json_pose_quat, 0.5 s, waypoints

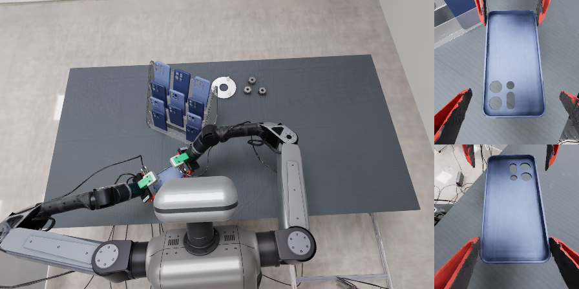R 311 106 158, -34 63 -70, 88 48 1, 71. L 252 205 171, 29 -55 -79, -89 -46 0, 97. Camera 79 -44 1141, 32 -2 -95, -8 -100 -1
{"right": {"position": [0.311, 0.106, 0.158], "rotation": [0.330, -0.470, -0.794, -0.199], "gripper": 0.071}, "left": {"position": [0.252, 0.205, 0.171], "rotation": [0.170, 0.809, -0.488, 0.280], "gripper": 0.097}}

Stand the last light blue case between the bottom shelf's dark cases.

{"right": {"position": [0.319, 0.024, 0.182], "rotation": [0.464, -0.520, -0.702, -0.147], "gripper": 0.058}, "left": {"position": [0.262, 0.206, 0.238], "rotation": [0.231, 0.836, -0.294, 0.402], "gripper": 0.098}}
